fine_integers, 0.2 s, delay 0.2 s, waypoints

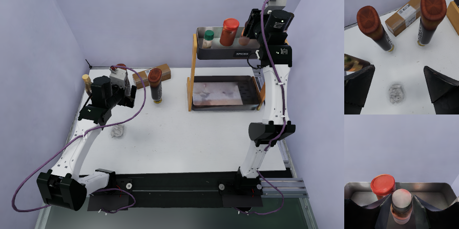R 539 -300 486, 100 1 -6, 1 -100 -1, 38. L 363 234 264, 89 -21 -40, -29 -95 -13, 95. Camera -161 19 949, 51 0 -86, 0 -100 0
53917,-30024,48598,-22769,-36,-21512,3799,36268,23418,26382,25454,-4857,16869,9473

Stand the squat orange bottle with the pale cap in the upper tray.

54836,-29974,44867,-23776,-35,-20399,0,36270,23407,26420,25439,-4860,16881,9472
